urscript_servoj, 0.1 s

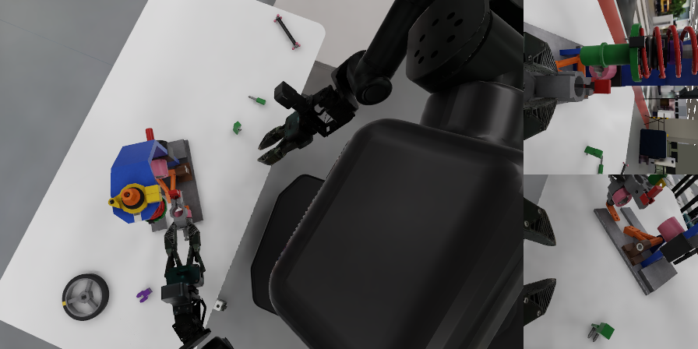R joints -26 -72 102 -112 -79 -26 -8, 244 -182 79, 53 53 -66, 26 -84 -47, 41. L joints 6 34 -32 -80 17 -22 -28, 364 73 104, 52 -80 -29, -84 -54 -2, 26. Camera 161 16 958, 7 -16 -98, -93 -38 0
servoj([-0.4608, -1.2651, 1.7848, -1.9468, -1.3795, -0.4576, -0.1467]) # right
rq_move(146) # right
servoj([0.1053, 0.6013, -0.5634, -1.4010, 0.2881, -0.3841, -0.4805]) # left
rq_move(185) # left

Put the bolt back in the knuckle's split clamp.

servoj([-0.4500, -1.2840, 1.7856, -1.9575, -1.3609, -0.4809, -0.2498]) # right
rq_move(147) # right
servoj([0.1077, 0.6020, -0.5624, -1.4038, 0.2886, -0.3833, -0.4793]) # left
rq_move(255) # left
